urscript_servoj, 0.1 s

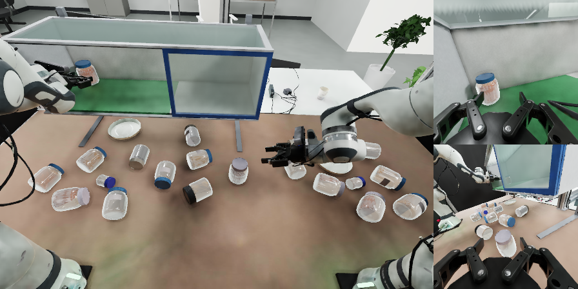R joints 45 6 -21 -145 115 127 -138, 443 -175 184, 26 88 -40, 91 -36 -21, 88. L joints -22 20 40 -113 -134 138 142, 768 673 344, 96 -17 -20, -20 -97 -12, 87. Camera -144 34 822, 71 -1 -71, 2 -100 3
servoj([0.7875, 0.1122, -0.3699, -2.5291, 2.0124, 2.2220, -2.4031]) # right
rq_move(0) # right
servoj([-0.3804, 0.3479, 0.6945, -1.9646, -2.3468, 2.4134, 2.4699]) # left
rq_move(2) # left

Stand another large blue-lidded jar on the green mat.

servoj([0.7803, -0.0104, -0.3829, -2.5977, 1.9352, 2.3413, -2.2097]) # right
servoj([-0.4094, 0.2269, 0.7075, -2.0777, -2.1790, 2.3735, 2.5324]) # left
rq_move(1) # left
